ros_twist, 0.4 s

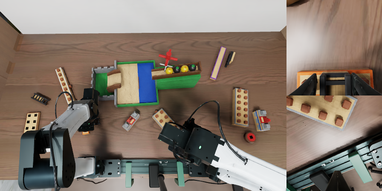R 81 -98 145, 0 0 -100, -48 -88 0, 0. L 196 344 38, -8 50 -86, 99 16 -1, 39. Camera 60 37 806, 34 2 -94, 0 -100 -2

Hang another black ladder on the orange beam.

right_twist: {linear: {x: 0.000, y: 0.000, z: 0.000}, angular: {x: 0.00, y: 0.00, z: 0.00}}
right_gripper: {position: 0.000}
left_twist: {linear: {x: 0.056, y: -0.030, z: 0.103}, angular: {x: -0.12, y: 0.18, z: -0.21}}
left_gripper: {position: 0.038}
